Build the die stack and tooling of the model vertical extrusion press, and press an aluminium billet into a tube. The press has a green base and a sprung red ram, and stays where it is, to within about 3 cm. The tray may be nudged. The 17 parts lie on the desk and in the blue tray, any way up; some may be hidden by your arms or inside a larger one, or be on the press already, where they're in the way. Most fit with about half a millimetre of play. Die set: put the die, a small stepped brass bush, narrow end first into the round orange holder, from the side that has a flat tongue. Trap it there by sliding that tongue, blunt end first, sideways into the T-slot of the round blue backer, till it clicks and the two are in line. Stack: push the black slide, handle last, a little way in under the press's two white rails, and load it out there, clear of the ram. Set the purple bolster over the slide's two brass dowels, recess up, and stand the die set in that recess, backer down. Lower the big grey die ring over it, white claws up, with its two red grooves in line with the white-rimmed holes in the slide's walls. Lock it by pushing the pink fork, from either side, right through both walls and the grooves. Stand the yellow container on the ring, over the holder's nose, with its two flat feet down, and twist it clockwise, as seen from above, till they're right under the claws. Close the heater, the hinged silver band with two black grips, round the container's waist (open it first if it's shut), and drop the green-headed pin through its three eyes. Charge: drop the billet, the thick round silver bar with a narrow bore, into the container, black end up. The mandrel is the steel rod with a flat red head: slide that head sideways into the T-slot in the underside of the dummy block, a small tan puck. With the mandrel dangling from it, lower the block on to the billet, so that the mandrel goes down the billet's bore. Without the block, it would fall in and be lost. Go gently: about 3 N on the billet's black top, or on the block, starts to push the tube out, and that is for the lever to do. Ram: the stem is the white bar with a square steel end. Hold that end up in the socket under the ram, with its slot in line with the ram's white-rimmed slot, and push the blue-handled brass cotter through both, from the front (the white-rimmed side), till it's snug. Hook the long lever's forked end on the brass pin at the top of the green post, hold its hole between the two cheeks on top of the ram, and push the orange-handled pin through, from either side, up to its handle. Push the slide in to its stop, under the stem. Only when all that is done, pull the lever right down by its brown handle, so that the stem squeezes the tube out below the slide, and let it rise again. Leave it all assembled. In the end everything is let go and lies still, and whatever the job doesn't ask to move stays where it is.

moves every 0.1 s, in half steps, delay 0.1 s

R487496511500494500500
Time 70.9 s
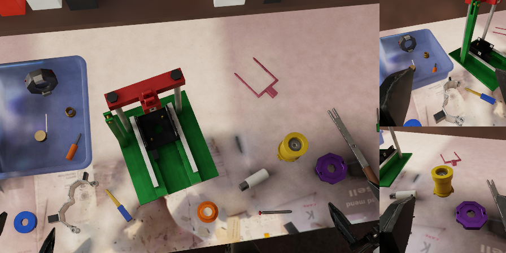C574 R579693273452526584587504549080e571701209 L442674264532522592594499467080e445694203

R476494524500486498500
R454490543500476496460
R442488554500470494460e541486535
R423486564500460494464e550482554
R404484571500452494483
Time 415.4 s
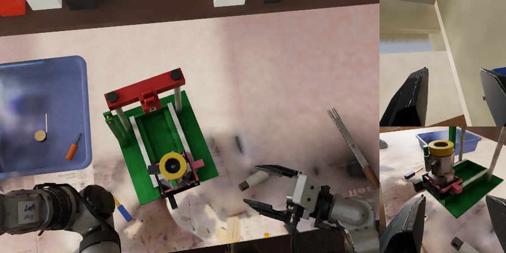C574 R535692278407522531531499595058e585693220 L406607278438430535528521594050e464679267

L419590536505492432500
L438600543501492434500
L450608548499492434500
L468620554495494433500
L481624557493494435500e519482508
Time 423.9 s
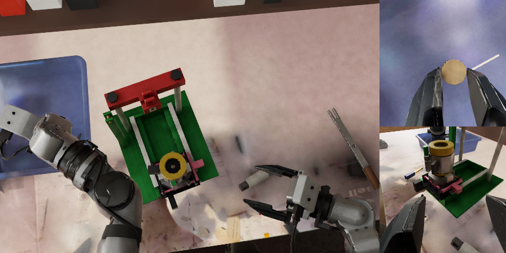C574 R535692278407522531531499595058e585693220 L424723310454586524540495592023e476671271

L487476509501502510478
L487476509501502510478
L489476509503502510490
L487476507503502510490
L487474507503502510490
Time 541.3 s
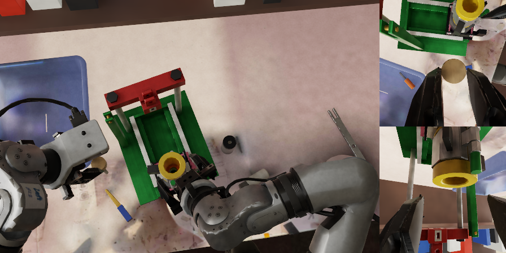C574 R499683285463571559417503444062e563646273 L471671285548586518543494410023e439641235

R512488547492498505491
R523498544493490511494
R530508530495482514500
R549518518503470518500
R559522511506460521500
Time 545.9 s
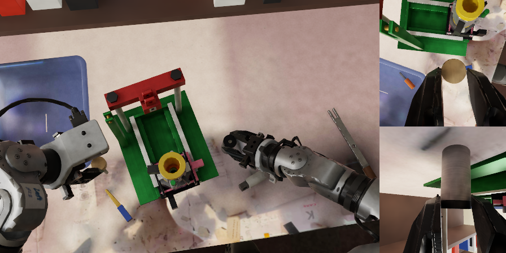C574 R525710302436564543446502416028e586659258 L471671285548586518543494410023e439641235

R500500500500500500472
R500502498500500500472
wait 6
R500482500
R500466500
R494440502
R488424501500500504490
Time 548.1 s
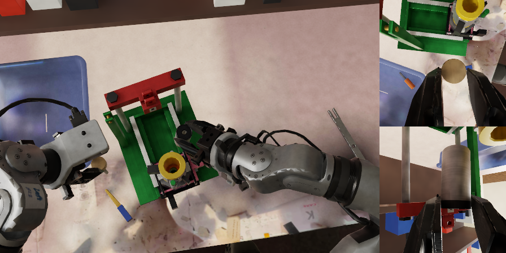C574 R500673295434559546442499418028e575645266 L471671285548586518543494410023e439641235

R480492448497492488490e477492512
R483500459499492490490
R492512479
R493524489
R496518498
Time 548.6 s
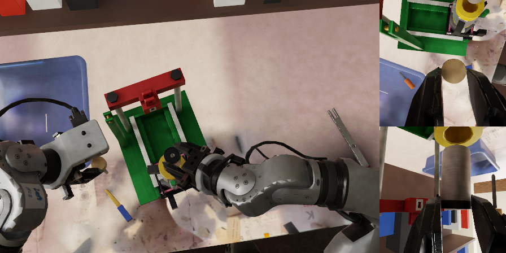C574 R497674286436565542446501416028e571643268 L471671285548586518543494410023e439641235

R498508502
R498498504
R500500504
R498500504
R498498504
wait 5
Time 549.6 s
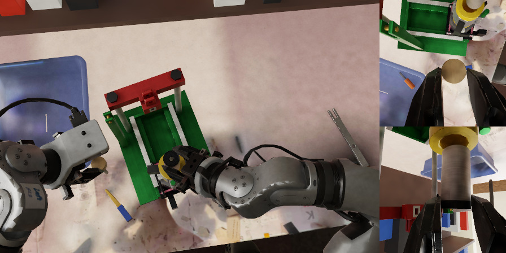C574 R497675286436565542446501416028e571644268 L471671285548586518543494410023e439641235

hold
hold
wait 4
R500506500
R500510500500500496490
R500508500
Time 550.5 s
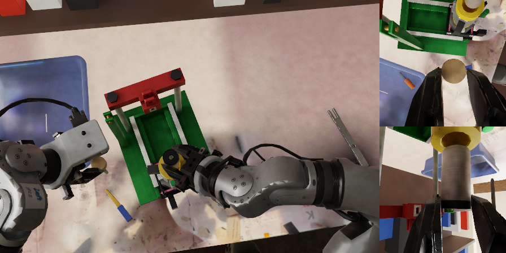C574 R497675287437564543446502416028e570644269 L471671285548586518543494410023e439641235

R498510498
R500508500500500496490
R498508500
R500506500
hold
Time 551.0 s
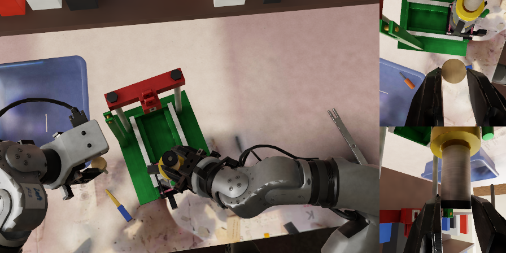C574 R496677287438566542446504416028e569644269 L471671285548586518543494410023e439641235

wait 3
R500502500
R500504498
R500506498
R500506498
R498506500
R498506500498500500490
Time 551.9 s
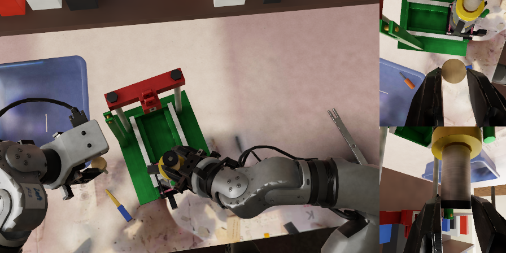C574 R496678287438566543446504416028e569645269 L471671285548586518543494410023e439641235

R498506498
R500506500
R500510500
R500514500
R500518498
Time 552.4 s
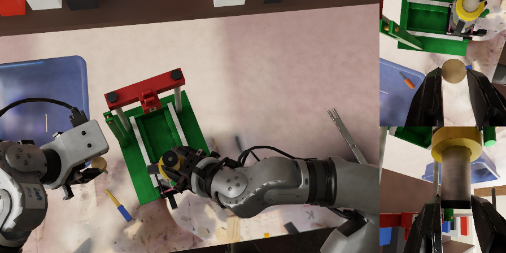C574 R496679287439566543446504416028e569645270 L471671285548586518543494410023e439641235

R500518498
R500518498
R500516498
R500512498
R500512498
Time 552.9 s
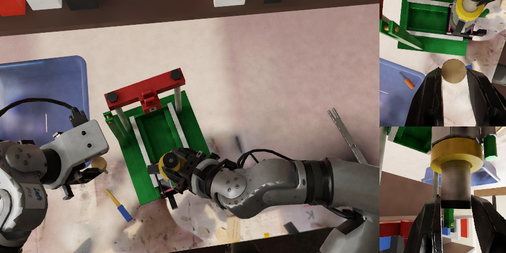C574 R496682287438566543446504416028e569647270 L471671285548586518543494410023e439641235

R500512498
R500512498
R500512498
R500514498
R500512498
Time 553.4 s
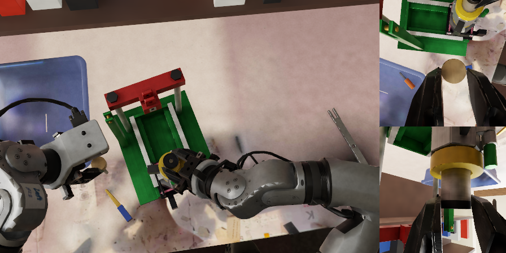C574 R496684287438566543446504416028e570649271 L471671285548586518543494410023e439641235

R500512496
R500512496
R500514496
R500514496
R500514496498500498490
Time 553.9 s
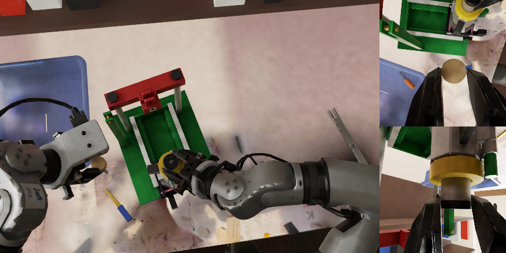C574 R496686287438566543446504416028e569650271 L471671285548586518543494410023e439641235

R500514496
R500514496
R500516496
R500512496
R500508496
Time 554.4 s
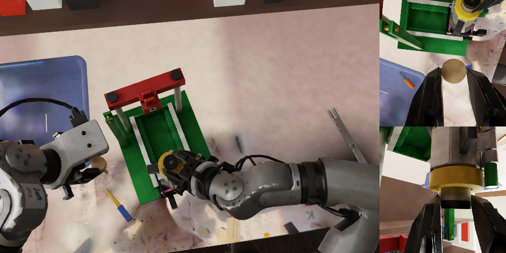C574 R496688287439566543445504416028e569651271 L471671285548586518543494410023e439641235

R500506496
R500504496
R500504496
R500504496
R500504496
R500504496
R500504496
R500504496
R500504496
R500502498
hold
R498500502500502498490
R498500502500502498514
hold
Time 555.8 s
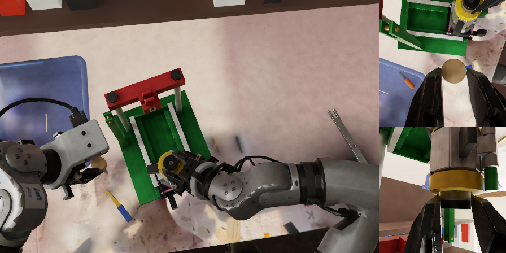C574 R496688287439567543445504417028e569651272 L471671285548586518543494410023e439641235

hold
R500498500500500500493
R500498500500500500491
R500498500500500500494
hold
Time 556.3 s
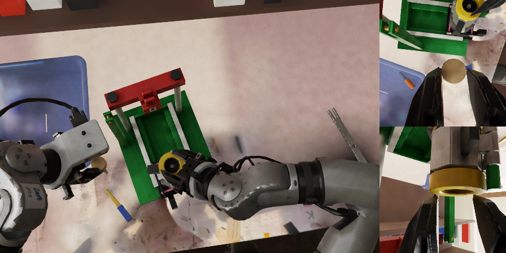C574 R496688287439567544445505417032e569651272 L471671285548586518543494410023e439641235

hold
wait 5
R502494500
R504490498
R511480493
R513474489
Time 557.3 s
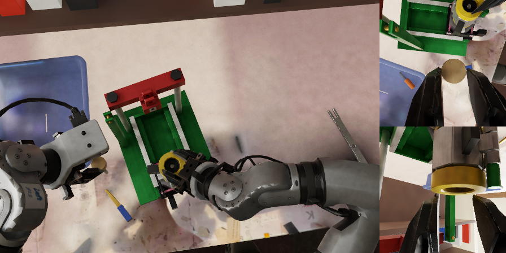C574 R497687287440567544445505417032e569650271 L471671285548586518543494410023e439641235

R517466485
R520464481
R520460481
R516460481
R507460483491502507534
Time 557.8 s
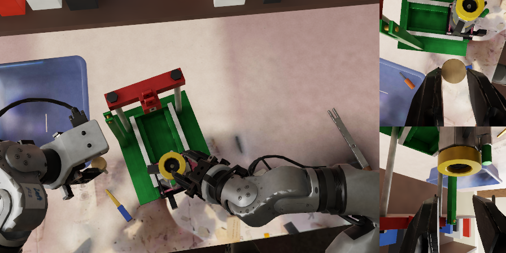C574 R501680285441566545444506417032e573645267 L471671285548586518543494410023e439641235

R501460484485506513534
R491464487476514524522
R483466493469520532500 Le504490494
R474470498463526539500 Le504488494
R470474500456528543500
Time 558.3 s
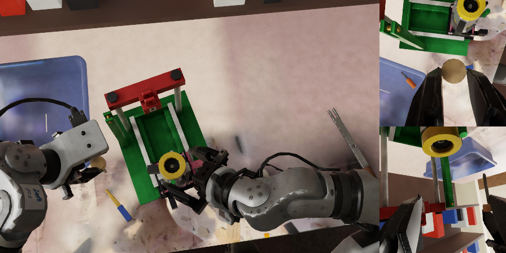C574 R500671282434563540438483424065e576644265 L471670285548586519543496410023e439640234

R472476502454530544500e501532512 L498508500
R472476502454530546500e499534514
R475474506454532544500
R481472511456534543500
R489478515455536541500
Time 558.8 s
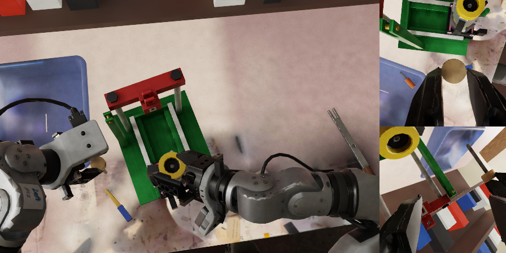C574 R495667283424554537435441452065e576649266 L470671285548586518543495410023e439639234

R495482518453538540500
R500486520451538538500
R506488523451538536500
R512494525451538534500e502534506 L514498501500504504490
R514498525449536534500e502538506 L528496504502506506490
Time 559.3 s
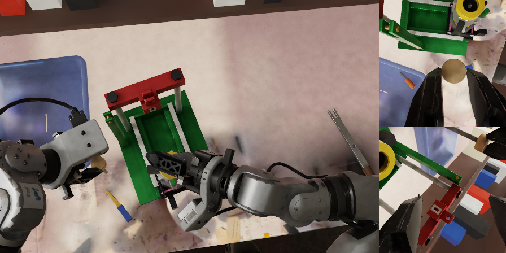C574 R496665287422548540446416496065e577654267 L471671285547586517543495410023e440638235

R520502526449536532500 L546494506501510508490
R526502526449536530500 L558492507504512506490
R530508522446534528500 L568494505500516506490
R532514521444532528500 L574494506500518502490
R535518519444528526500 L574492508498518498490
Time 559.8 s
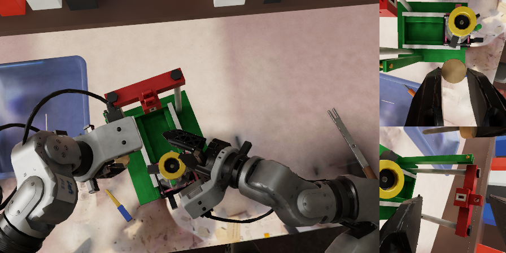C574 R501668291422549540469415543065e578662266 L484670286543589513533498405023e446634240

R537520517444528526500 L571488510498518494490
R537522511442524525500 L565488509497516492490
R540524507442522525500 L557488509497516490490
R538526501442518527500 L542498507497510490490
R536524497442514527500 L530508506499508490490
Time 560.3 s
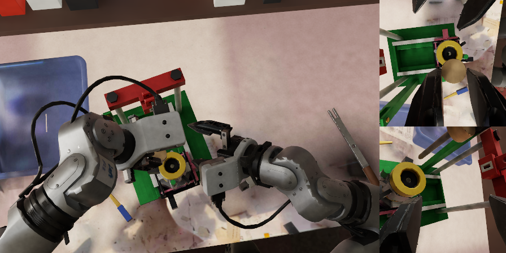C574 R510675294420551531493441580065e582670261 L497669288547588504520494402023e452631247

R535520489441508529500 L516518503500504494490
R531516482441504531500 L508522503
R526510478447500532500e506542470 L504516498e489516507
R522508478451498530500e502540474 L502506498e492512505
R517506483462498525500
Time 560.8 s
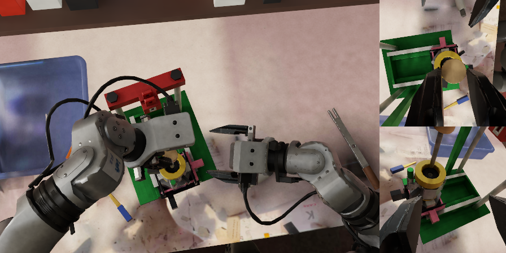C574 R517681290410542513505481598065e585678254 L500673288550587502518492402023e453633250

R517508485466498519500 L496494502
R511504487477498514500 L494498502
R507502489483498511500 L494498502
R503500492491498507500 L496498502
R500500494496498504500 L496498500
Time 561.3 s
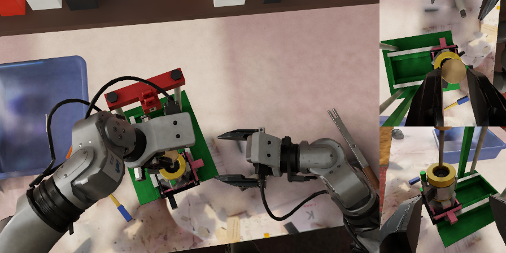C574 R520683289407535506506499600065e586681251 L500673288550587503518493402023e453633250

R500500496 L496498500
R500502496 L496498500
R500502496 L496498500
R500502496 L496498502
R500502496
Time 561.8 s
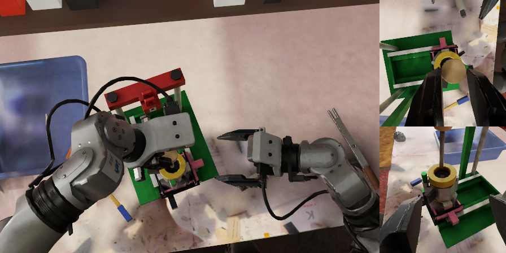C574 R520683289406534506506499600065e586682251 L500673288550587503518493402023e452633250

R500502496
R500502496
hold
hold
hold
hold
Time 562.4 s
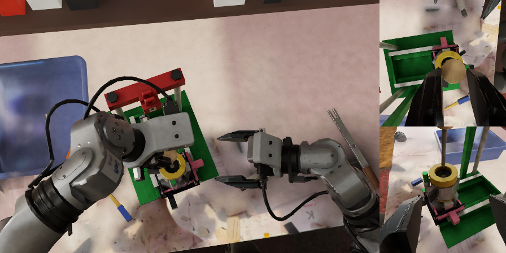C574 R520683288406534506506499600065e586682251 L500673288550587504518494402023e452634250

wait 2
L500504498
L502506498
L502506498
L504508498
L504510498
L504510496
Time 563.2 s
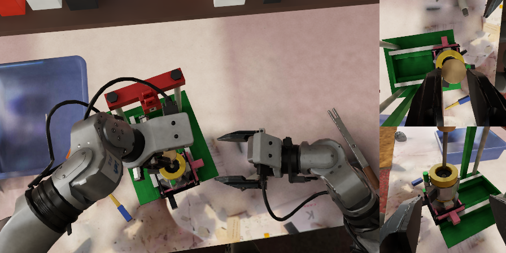C574 R520683288406534506506499600065e586682251 L499674288549587504519494402023e452634250

L504508496
L504506496
L504506498
L504504498
hold
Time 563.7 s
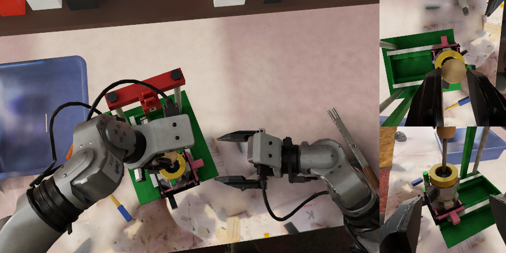C574 R520683288406534506506499600065e586682251 L500676288549587504519494402023e452635250

L502500498
L502500496
L502500498
L504500498
L504500498
L504500498
L504500498
L504500498
L504500498
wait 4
L502500498
L502502498
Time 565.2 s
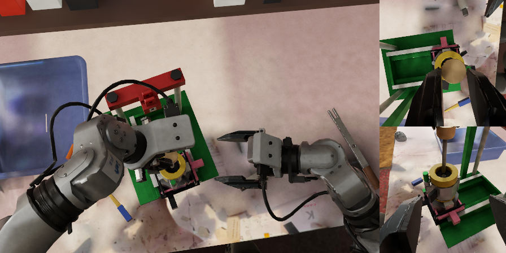C574 R520683288406534506506499600065e586682251 L500676288550587504519494402023e452635250

L502502498
L502504498
hold
hold
hold
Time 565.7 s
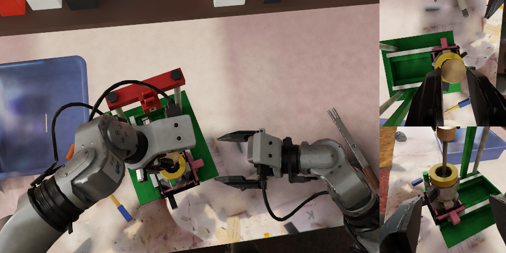C574 R520683288406534506506499600065e586682251 L500676288550586504519494402023e452635251

hold
L500504498
L500506498
L500506498
L498506500
L498506500
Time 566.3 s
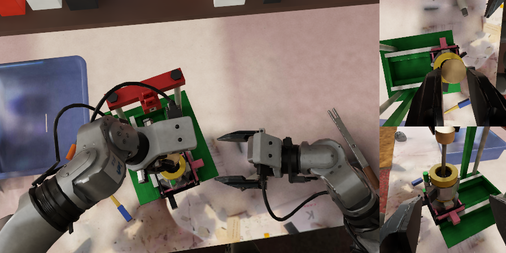C574 R520683288406534506506499600065e586682251 L501677288550587504518494402023e452635251

L498504500
L500502500
L498502500
hold
hold
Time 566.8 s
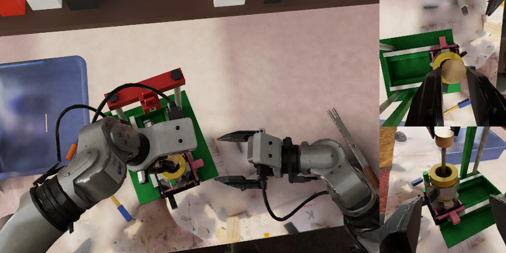C574 R520683288406534506506499600065e586682251 L500678288549587503518494402023e451635251

hold
hold
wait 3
L500504502
L500508500
L500510500
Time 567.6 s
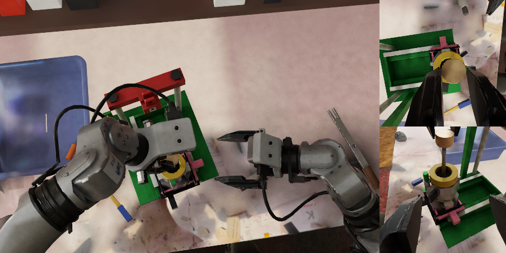C574 R520683288406534506506499600065e586682251 L500679288550587504518494402023e451636251

L500506500
L500506500
L500508500
L500510498
L500508498
